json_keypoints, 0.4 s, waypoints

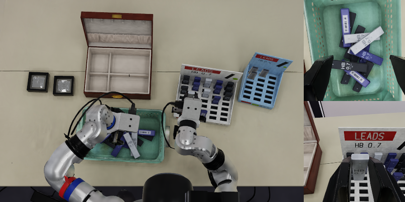R 365 -74 187, 95 -11 -30, -12 -99 -1, 19. L 261 128 130, -6 -37 -93, -99 11 2, 70. Camera 1 35 1367, 28 1 -96, 3 -100 0
{"right": {"points": [251.0, -60.1, 223.4, 367.0, -54.2, 187.4, 362.2, -93.4, 187.2]}, "left": {"points": [268.0, 172.2, 240.8, 216.5, 132.8, 130.3, 306.0, 122.9, 128.8]}}

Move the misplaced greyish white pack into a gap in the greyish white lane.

{"right": {"points": [296.2, -111.9, 251.0, 408.7, -111.4, 207.1, 405.5, -137.8, 206.6]}, "left": {"points": [268.0, 172.2, 240.9, 216.5, 132.7, 130.4, 305.9, 122.9, 128.9]}}
